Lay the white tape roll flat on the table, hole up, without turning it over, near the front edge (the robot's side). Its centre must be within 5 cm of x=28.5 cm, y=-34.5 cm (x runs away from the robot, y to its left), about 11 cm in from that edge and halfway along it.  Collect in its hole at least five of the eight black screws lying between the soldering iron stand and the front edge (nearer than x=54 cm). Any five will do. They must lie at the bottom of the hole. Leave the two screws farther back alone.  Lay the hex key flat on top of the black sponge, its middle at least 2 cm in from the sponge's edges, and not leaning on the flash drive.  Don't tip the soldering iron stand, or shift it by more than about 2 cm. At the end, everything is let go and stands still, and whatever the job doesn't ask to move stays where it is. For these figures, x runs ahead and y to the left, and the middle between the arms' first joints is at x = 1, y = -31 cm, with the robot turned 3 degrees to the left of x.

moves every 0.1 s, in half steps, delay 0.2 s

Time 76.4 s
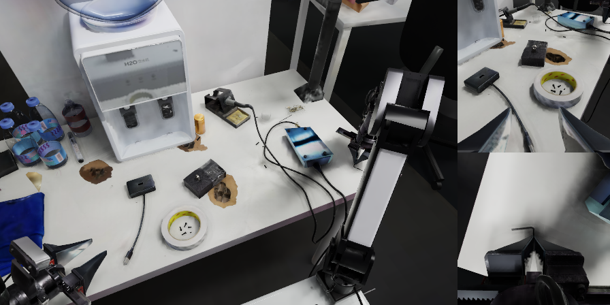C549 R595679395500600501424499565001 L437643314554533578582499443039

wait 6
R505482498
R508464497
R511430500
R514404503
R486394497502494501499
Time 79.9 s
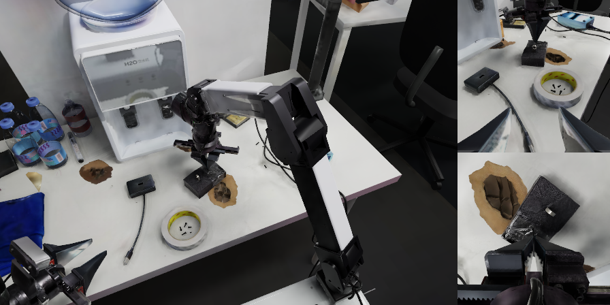C549 R485670382499600503401499517001 L437643314554533578582499443039

R495502502
R496496500
R496496500
R496496500
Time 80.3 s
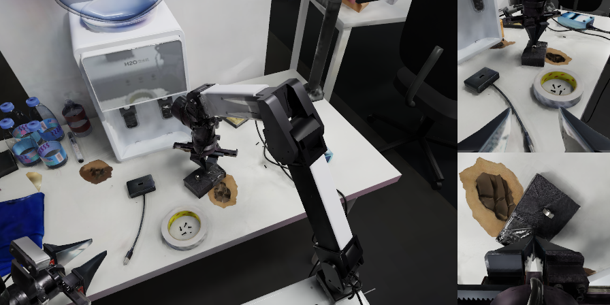C549 R484671383499600504402498517002 L437643314554533578582499443039

R496496500
R496496500
R496496500
R496496500
R497496501
R497496501
hold
R497498501500498500514
R498496499500498500508
R501498498500498500510
R503500499499498502505
R503482497
R502462494
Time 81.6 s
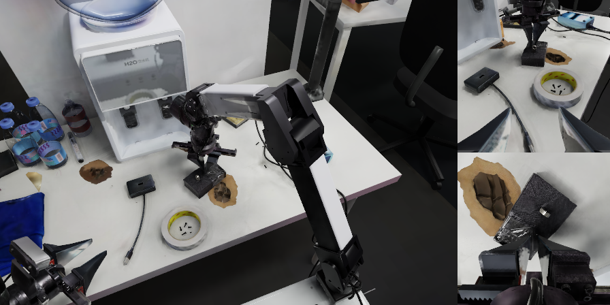C549 R484671383498600504401498517013 L437643314554533578582499443039

R514430486501498503500
R525412476503498503500
R556420463510500506507
R583440452517500511507
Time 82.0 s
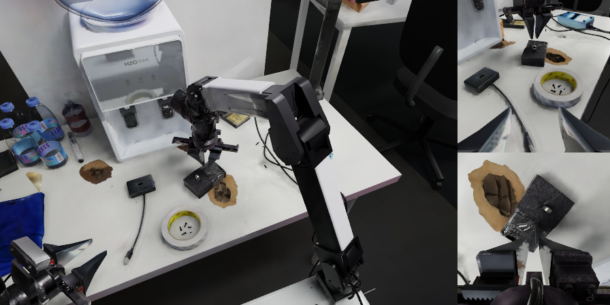C549 R487659380496600507402495517014 L437643314554533578582499443039

R594456455521498513508
R586460464523498514505
R575468470521498511506
R568472472520498510500
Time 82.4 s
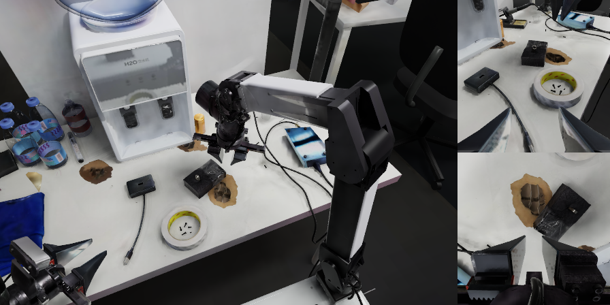C549 R504650370489598518402486516024 L437643314554533578582499443039

R557478478516498509500
R549480481512498507500
R534488486508498506500
R525490487507498505500
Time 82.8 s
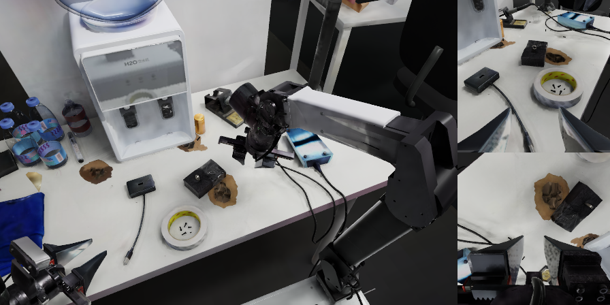C549 R514646366484595527403480515026 L437643314554533578582499443039

R511496494
hold
hold
hold
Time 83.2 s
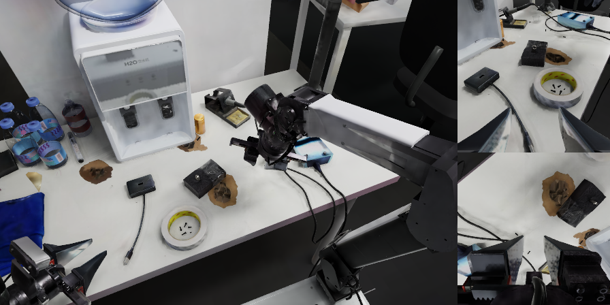C549 R518644364483594530403478514026 L437643314554533578582499443039

hold
hold
hold
hold
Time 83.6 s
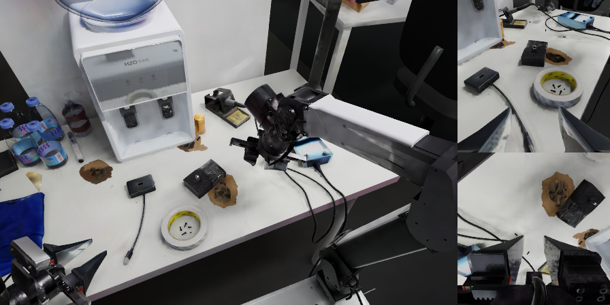C549 R518644364482594530403477513026 L437643314554533578582499443039

hold
hold
hold
hold
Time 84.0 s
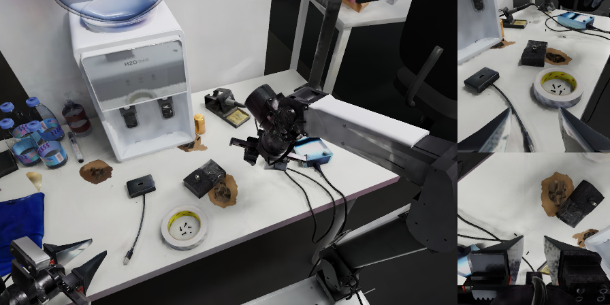C549 R518644364482594530403477513026 L437643314554533578582499443039

hold
hold
hold
hold
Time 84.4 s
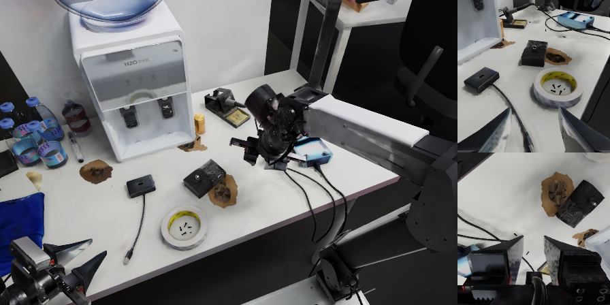C549 R518644364482594529403477513026 L437643314554533578582499443039

hold
hold
hold
hold
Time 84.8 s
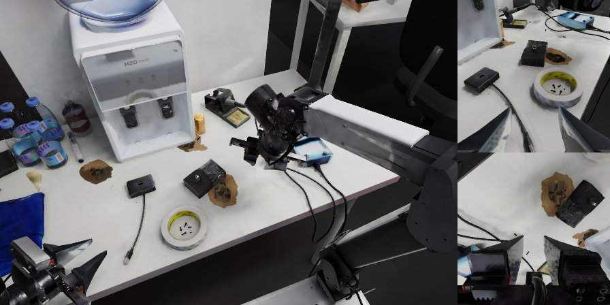C549 R518644364482594529403477513026 L437643314554533578582499443039

done
